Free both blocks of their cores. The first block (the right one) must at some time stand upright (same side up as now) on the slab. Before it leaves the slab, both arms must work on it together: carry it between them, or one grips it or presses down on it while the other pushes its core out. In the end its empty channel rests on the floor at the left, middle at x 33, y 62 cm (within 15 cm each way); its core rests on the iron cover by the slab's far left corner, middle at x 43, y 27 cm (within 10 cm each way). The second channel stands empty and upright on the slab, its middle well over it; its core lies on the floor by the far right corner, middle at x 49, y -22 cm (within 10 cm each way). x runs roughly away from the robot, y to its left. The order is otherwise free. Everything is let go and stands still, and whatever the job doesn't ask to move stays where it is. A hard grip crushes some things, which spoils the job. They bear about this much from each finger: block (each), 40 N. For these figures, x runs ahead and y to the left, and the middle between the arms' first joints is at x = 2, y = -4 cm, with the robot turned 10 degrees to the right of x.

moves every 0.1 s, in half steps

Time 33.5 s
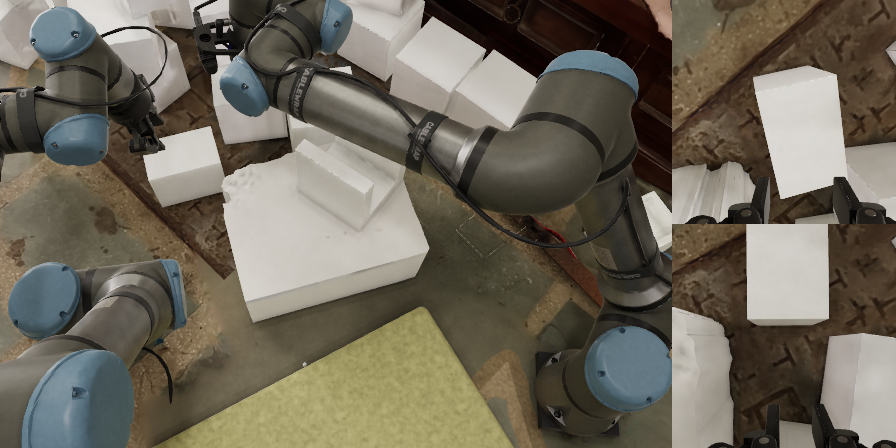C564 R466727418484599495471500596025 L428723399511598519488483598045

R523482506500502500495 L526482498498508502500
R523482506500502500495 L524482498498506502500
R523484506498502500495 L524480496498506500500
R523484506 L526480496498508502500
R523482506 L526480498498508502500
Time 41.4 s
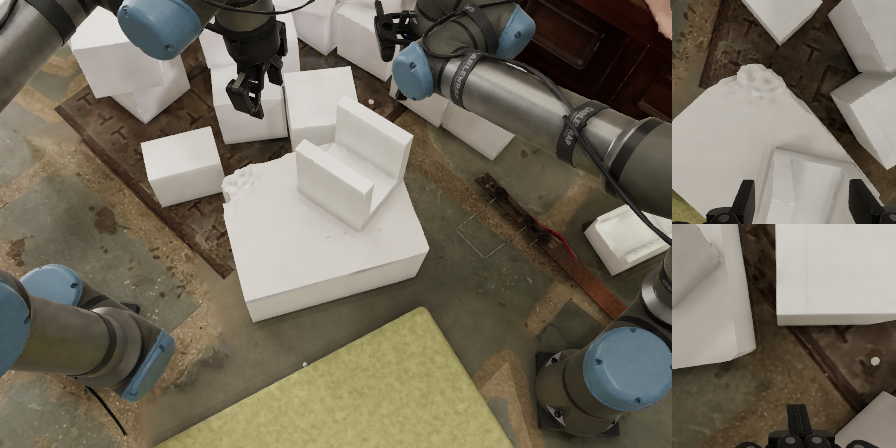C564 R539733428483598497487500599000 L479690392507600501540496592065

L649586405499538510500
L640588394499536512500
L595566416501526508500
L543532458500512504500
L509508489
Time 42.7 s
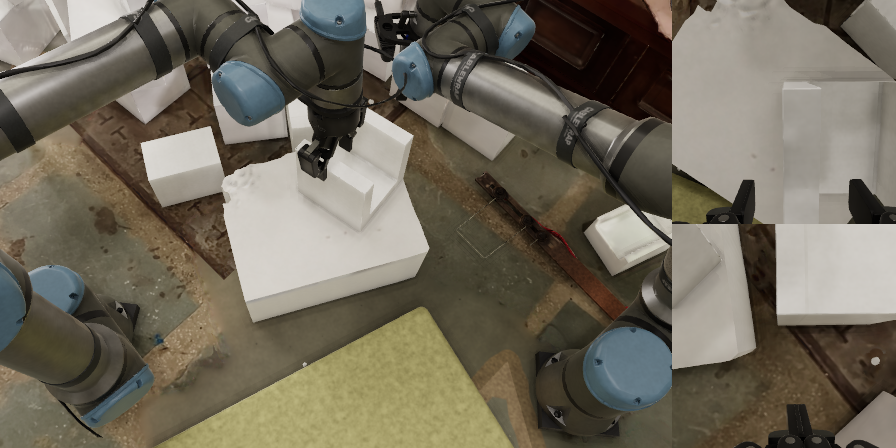C564 R539733428483598497487501599000 L505706373500600500560500580065

L500508500
L498508500
L498508500
L498506500
L500506500
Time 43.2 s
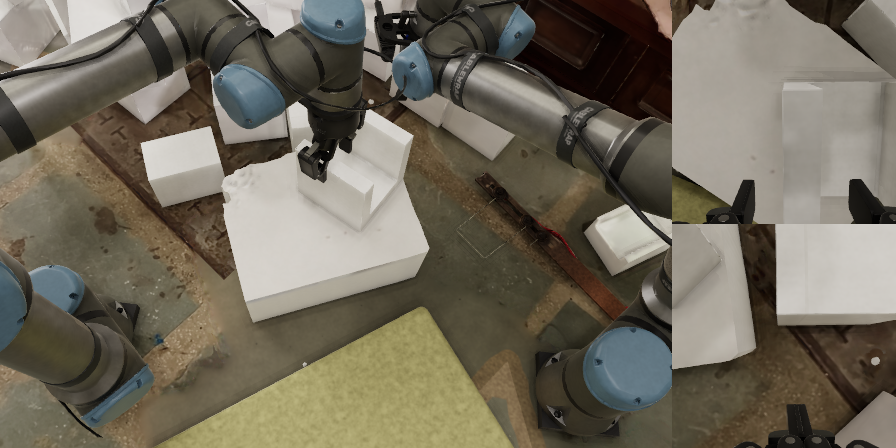C564 R539733428483598497487501599000 L505707373500600500560500580065

L500506500
L500506500
L500506500
L500508498
L498506498
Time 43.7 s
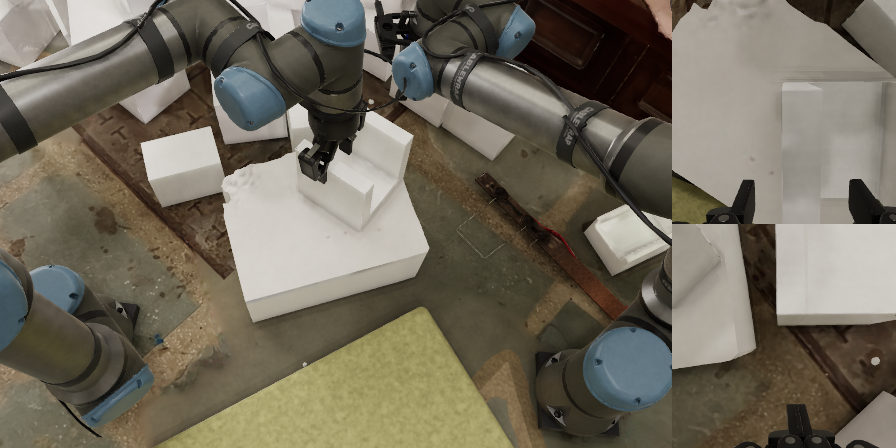C564 R539733428483598497487501599000 L505709373500600500560500580065

L498504498
hold
hold
hold
L500512500500500500480
L500524500500500500480
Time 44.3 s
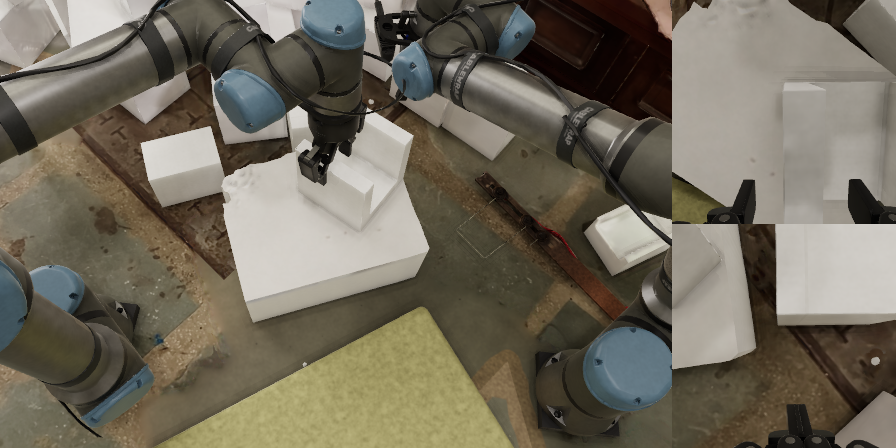C564 R539733428483598497487501599000 L505710373500600500560500580056

L500532500500500500481
L500520500500500500460
L500510500500500500460
L500502500500500500460
L500502500500500500473
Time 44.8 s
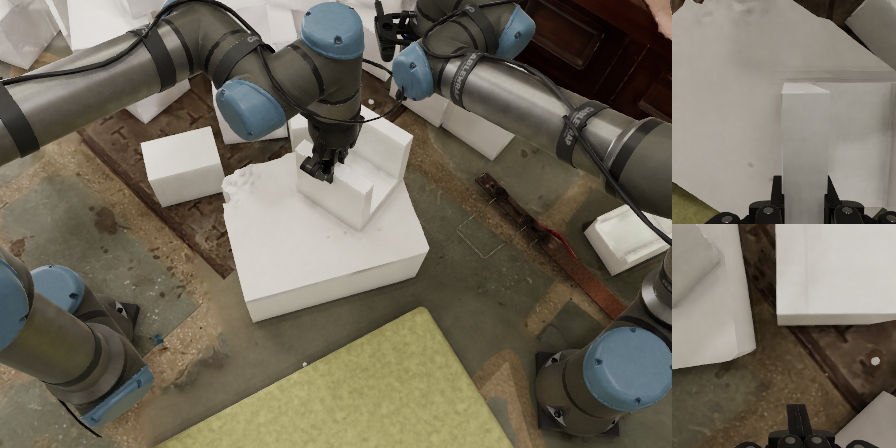C564 R539733428483598497487501599000 L505713373500600500560500580025

L500500500500500502475
L500500500500500502475
L500500500500500500475
hold
hold
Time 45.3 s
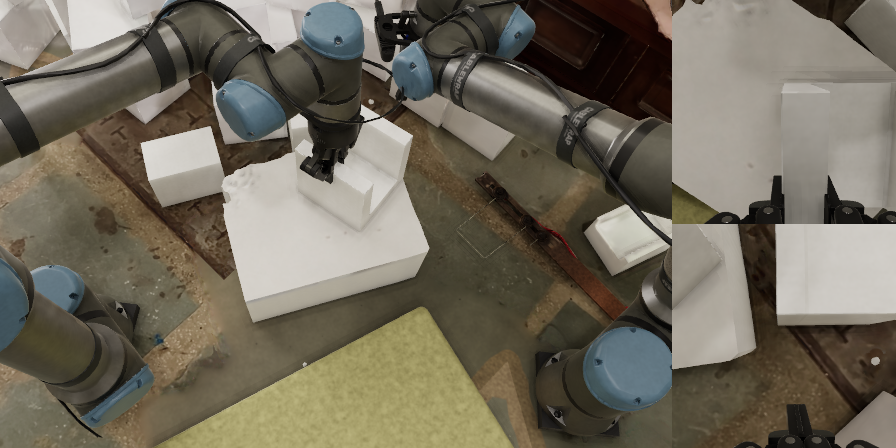C564 R539733428483598497487501599000 L505713373500600500560500580025

hold
hold
L496480498500498500490
L492458499500496500490
L463440495500484500490
L435436491500474500490
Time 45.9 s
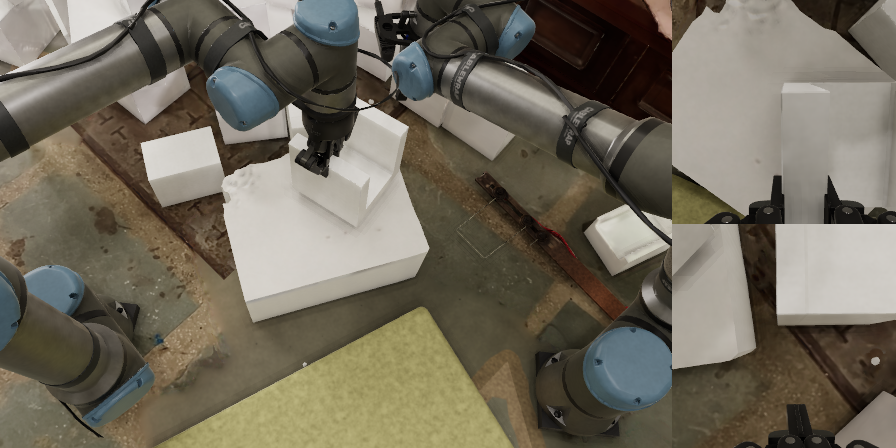C564 R539733428483598497487501599000 L501706372500600500555500583025

L408430486500464500490
L402426484500462500490
L398424485500460500490
L398424485500460500490
L398422485500460500490
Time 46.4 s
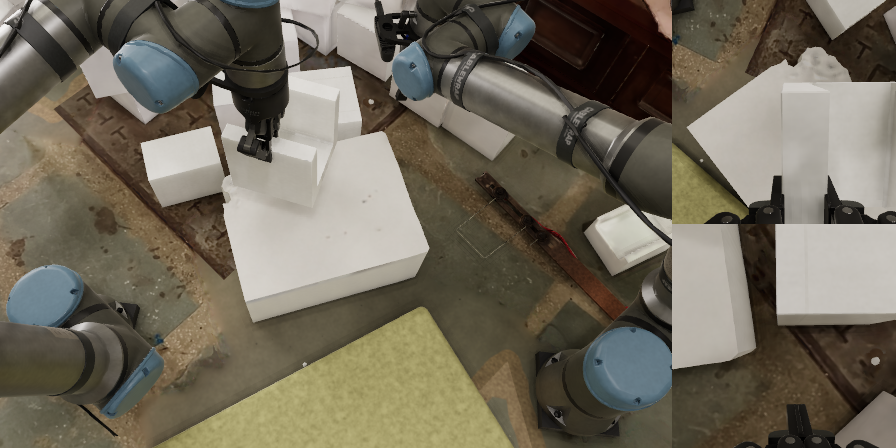C564 R539733428483598497487501599000 L478689369499600500527501596025

L398420485502460498490
L408430486502464498490
L421438489502468498490
L455464494500482500490
L482484498500494500490
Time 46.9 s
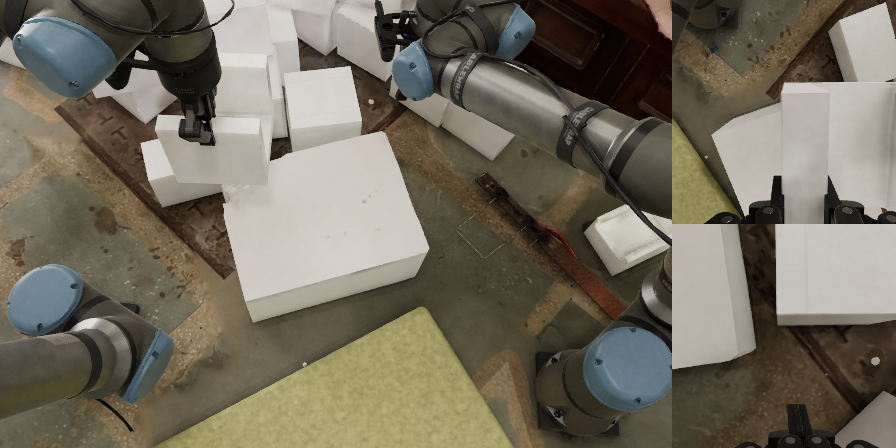C564 R539733428483598497487501599000 L461676366500600500504500600025

hold
hold
hold
L496502504500496500490
L489510517500488500490
L475520536500476500490
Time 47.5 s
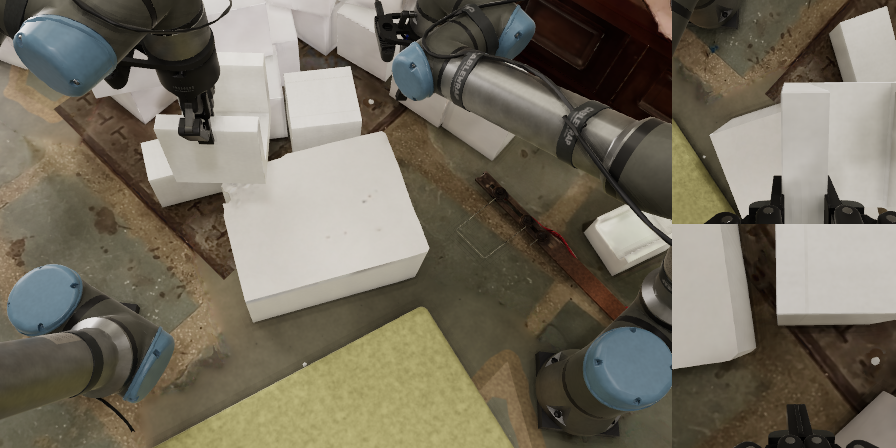C564 R539733428483598497487501599000 L460677368500600500500500600025

L458532554500462500490
L441542565500450500490
L426554575500438500490
L410560580500430500490
L394568579500422500490
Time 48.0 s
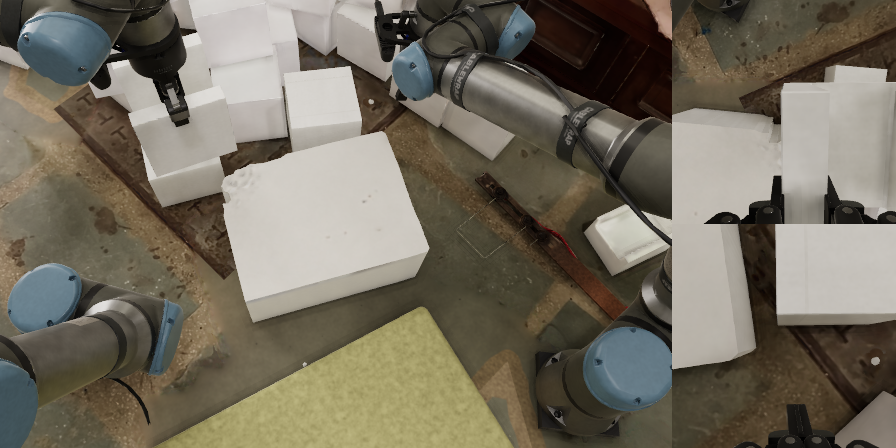C564 R539733428483598497487501599000 L446687382500600500461500592025

L378574573500416500490
L363580564500410500490
L354582553500406500490
L347586539500404502490
L345588521500402502490
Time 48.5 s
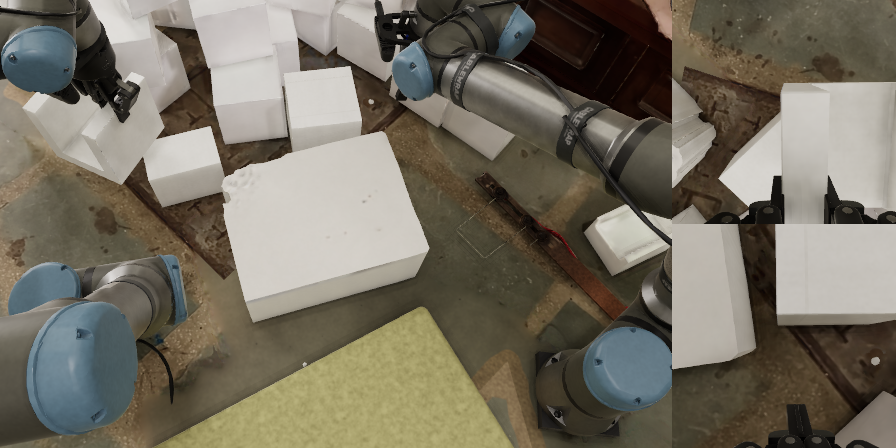C564 R539733428483598497487501599000 L411707397500600500407500536025

L346588503500404500490
L352586486500404500490
L363584475502408500490
L375582464500410500490
L388576455500418500490
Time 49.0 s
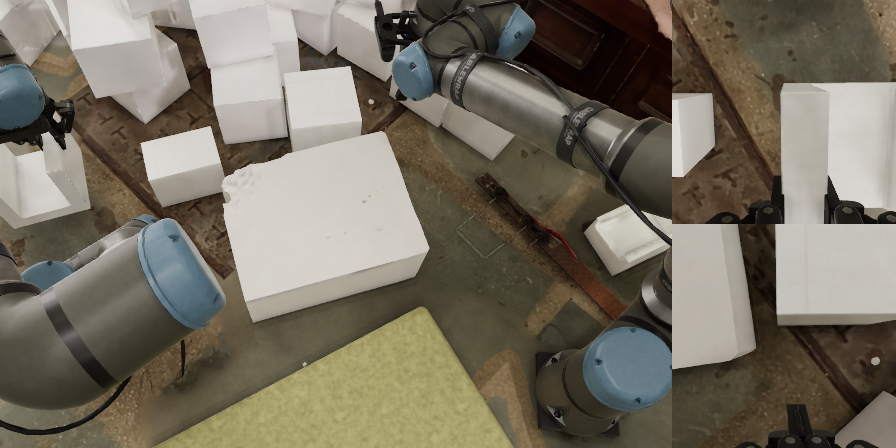C564 R539733428483598497487501599000 L379727392500600500407500463025

L404570452500424500490
L420562451500432502490
L436554455500442500490
L450542460500454500490
L465530469502466500490
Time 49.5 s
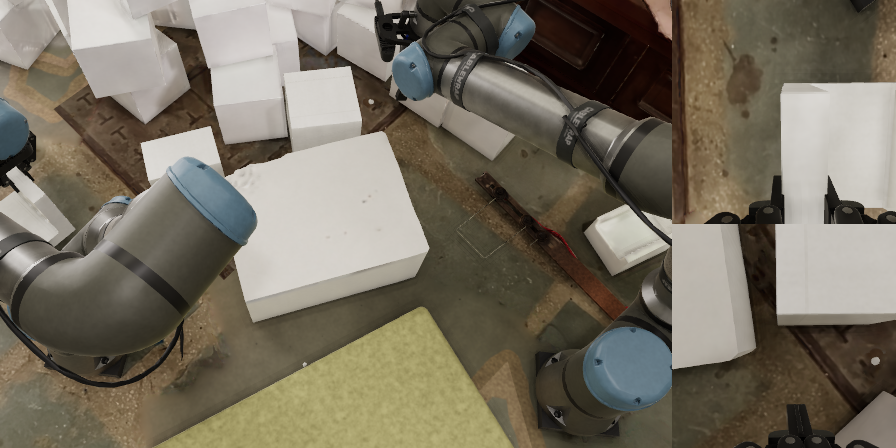C564 R539733428483598497487501599000 L363739382500600500435500424025

L480518482502478500490
L491510493500490500490
hold
hold
hold
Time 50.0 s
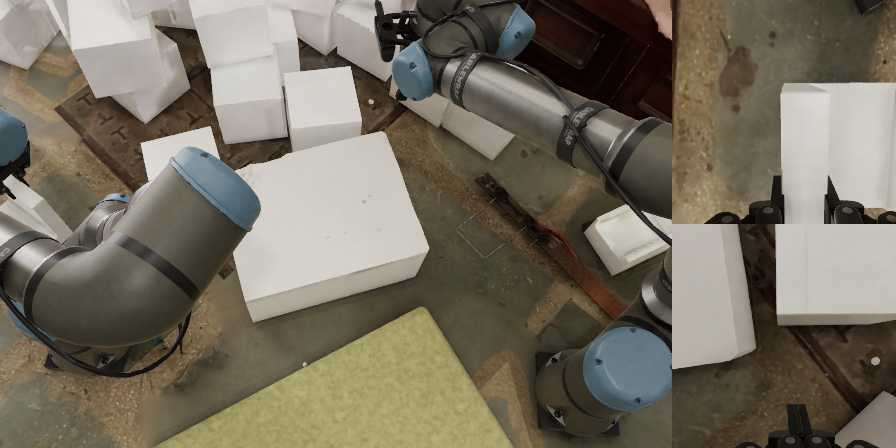C564 R539733428483598497487501599000 L361741381500600500441500420025

hold
L500512500
L500524500
L500532500
L500532500
L500522500
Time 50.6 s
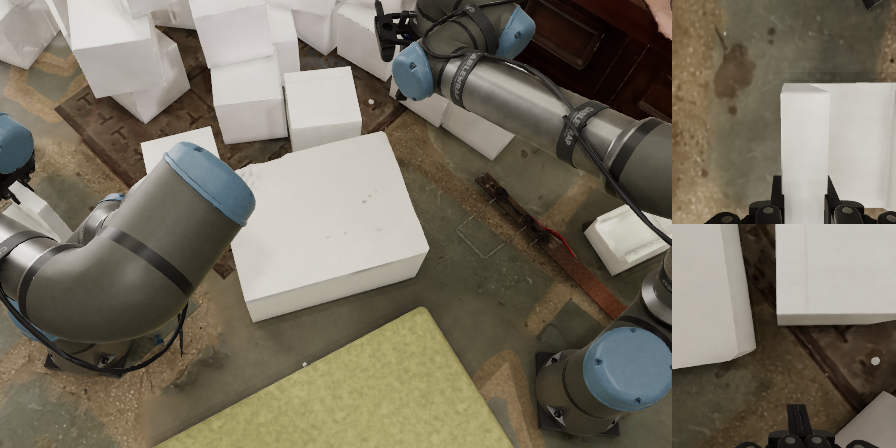C564 R539733428483598497487501599000 L361746381500600500441500420025

L502514500
L502512500
L500516500
L500512500500500500521
L500506500500500500521
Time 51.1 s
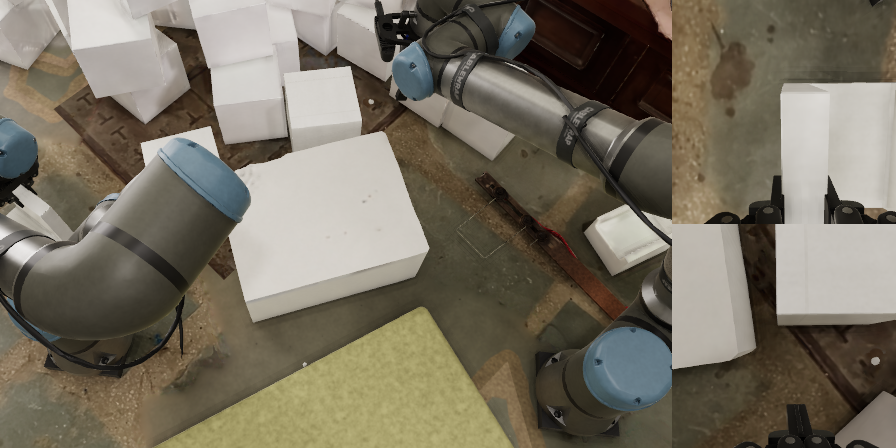C564 R539733428483598497487501599000 L361749381500600500441500420029

L500502500500500500521
L500500500500500500513
hold
hold
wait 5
L500478500500500500505
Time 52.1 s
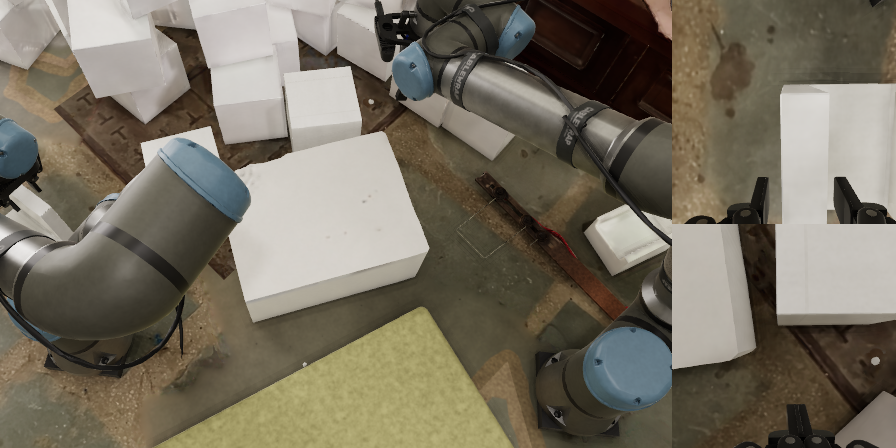C564 R539733428483598497487501599000 L361749380500600500441500420046

L500456500500500500505
L513426511502508500506
L530414522502514500500
L558412539504528500493
L574418550504534500491
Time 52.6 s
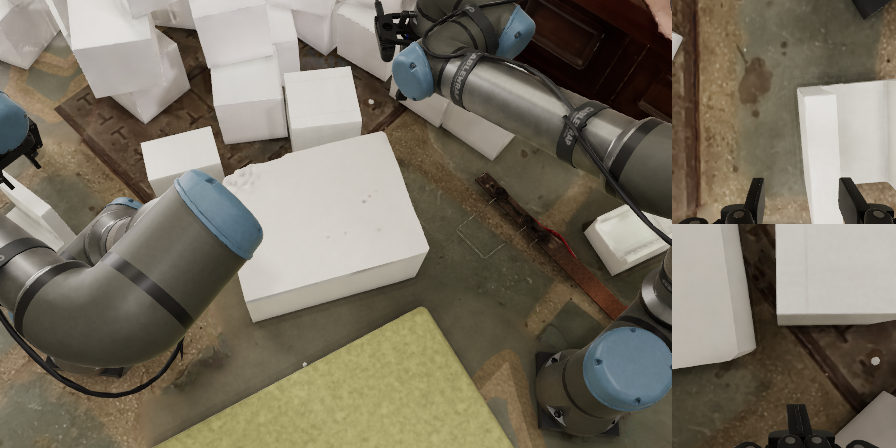C564 R539733428483598497487501599000 L366734384500600501434501425052

L587424559504540500484
L587424559502538500491
L587424559502540500484
L587424559504540498491
L587424559504540498483
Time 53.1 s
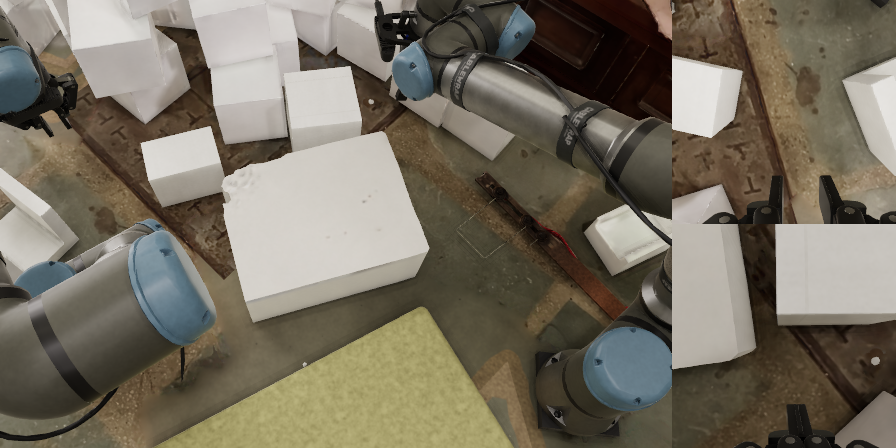C564 R539733428483598497487501599000 L388714399502600504412503452027

L587424559504540498492
L587424559504540500484
L587424559504540500492
L587424557504538500484
L585424557502538498491
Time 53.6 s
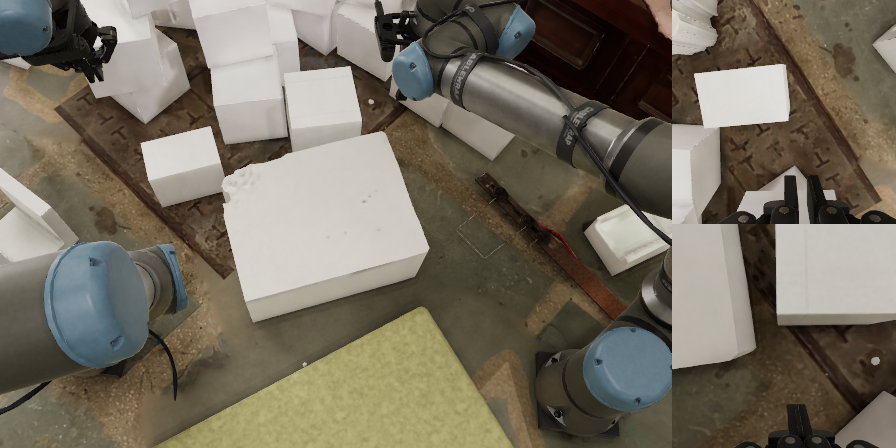C564 R539733428483598497487501599000 L408696412504600506402505482006

L560448541502528498490
L534472525500516500500
L511492507
L504496504
hold
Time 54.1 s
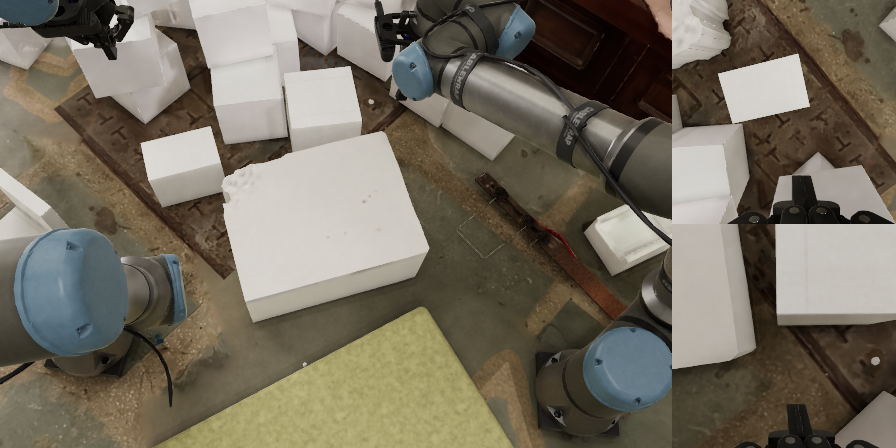C564 R539733428483598497487501599000 L414691416504600506400505492000

hold
R468516499
R411544495
R385556494
R425536494
R476510498
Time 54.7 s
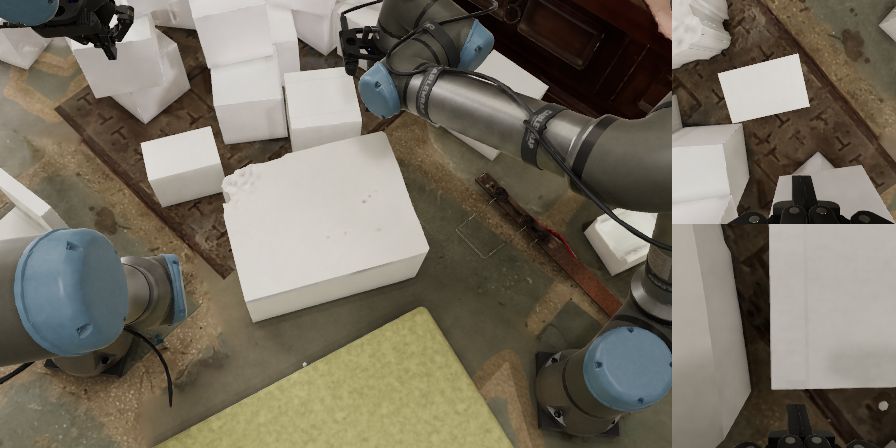C564 R524741427483598497487501599000 L414691416504600506400505492000

hold
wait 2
L506504503502504498500
L521516514502518498500
L545534528502536498500
L568554540502554500500
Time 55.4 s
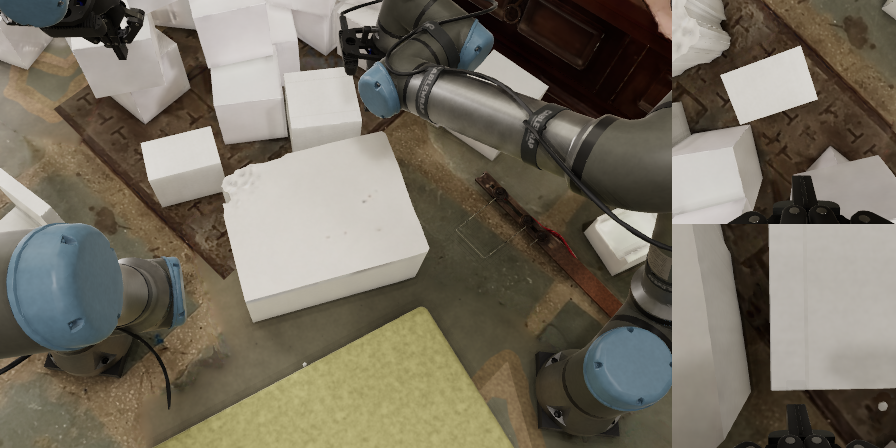C564 R524740427483598497487501599000 L419695420506600506400506507000

L592570546504568500500
L612584545506578499500
L632596537508586497500
L642604522508590497500
L649606507508592497500
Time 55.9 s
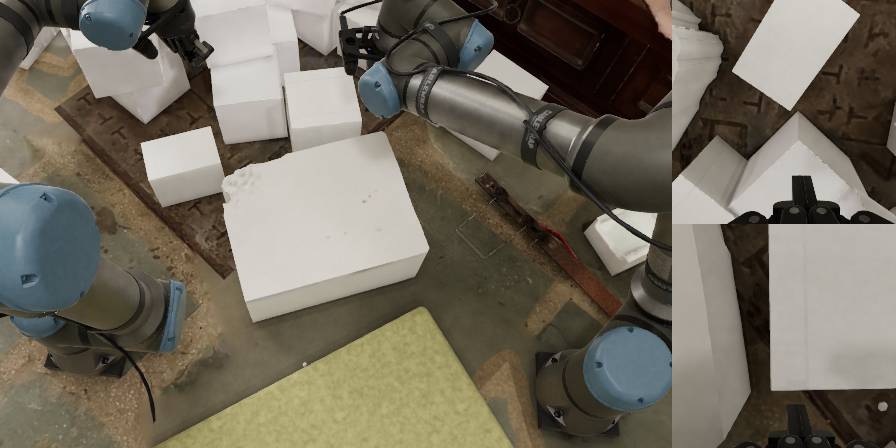C564 R524740427483598497487501599000 L447716428511599506425504566000

L650606493508590497500
L643602480506584496500
L628592469506576496500
L605578465506564498500
L580560469506548498500
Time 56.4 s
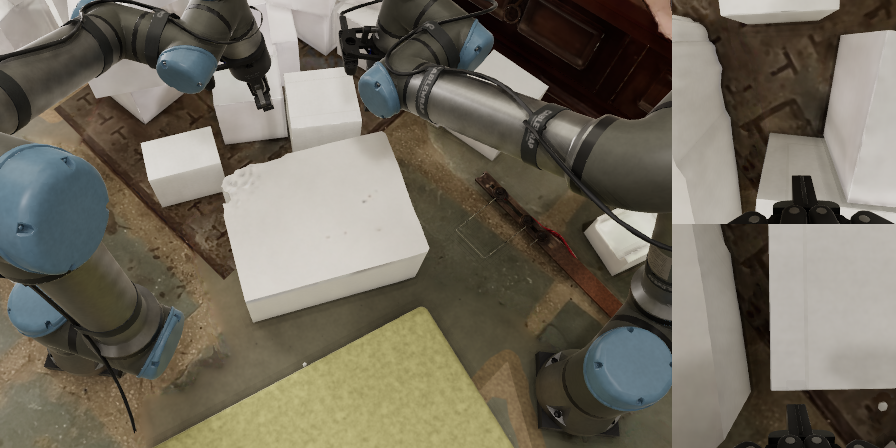C564 R524740427483598497487501599000 L474735424516599503474501596000

L550538478504530498500
L523516490500512498500
L508504495
hold
hold
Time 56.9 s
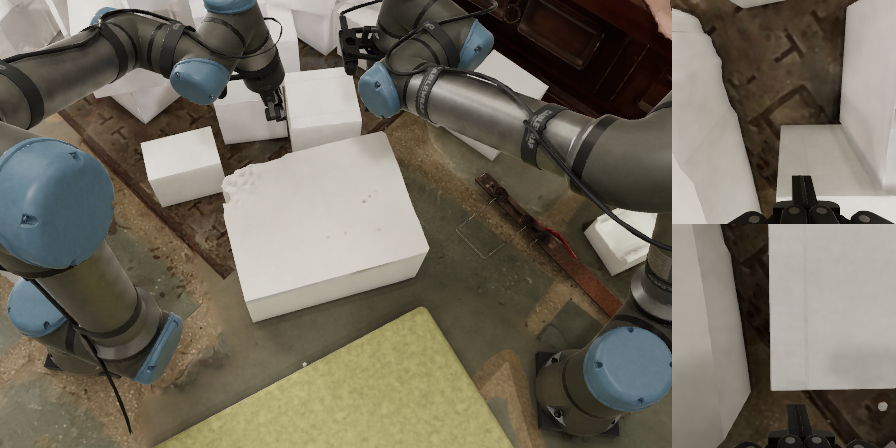C564 R524740427483598497487501599000 L480740421517598502486500599000

hold
R500502500 L500502500
R500504500 L500504498
R502506498 L500506498
R502508496 L502506498
R502510496 L502506498
R502508498 L502506496
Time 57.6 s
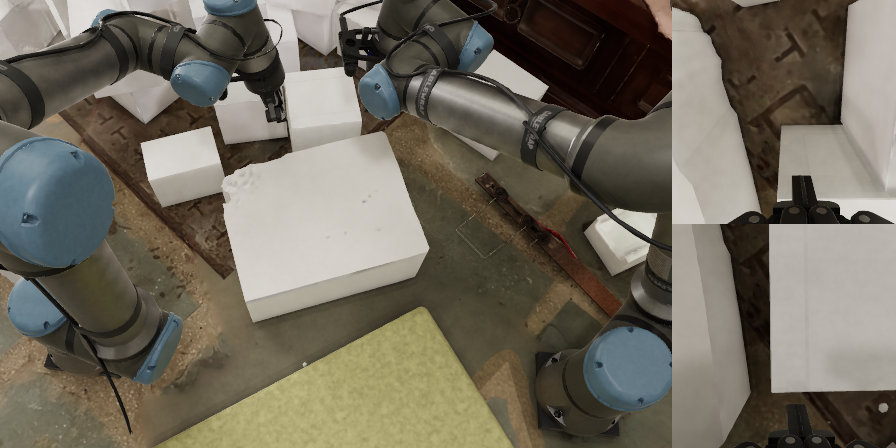C564 R524741427483598497487500599000 L481741421517598502486500599000

R504508498 L500506496
R504510496 L502506498
R502510496 L502506498
R502510496 L502506498
R502508498 L500506498
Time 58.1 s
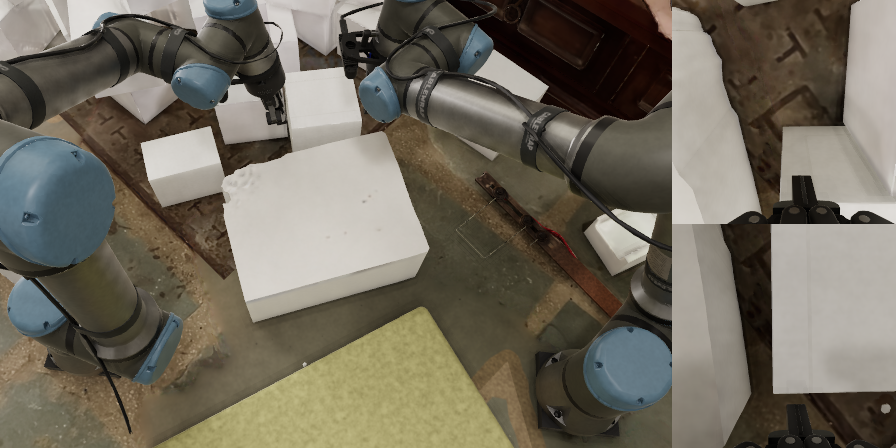C564 R524742427483598498487500599000 L481742420517598502486500599000

R502510498 L502506498
R500510498 L502506498
R500512498 L502506498
R500512498 L502508500
R500512498 L502508500
